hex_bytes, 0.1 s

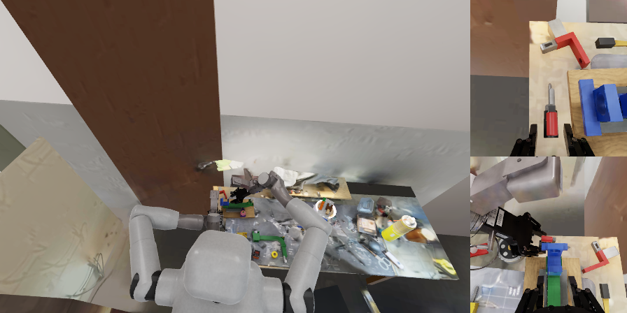R 8 1067 597, -69 72 -2, -3 0 100, 32. L -90 1166 567, 1 78 62, 100 0 -2, 34. Camera 1193, 2 76 65, 100 -2 0

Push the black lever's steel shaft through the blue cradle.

8008008008008008008A67E67F88187FD7E88079F4
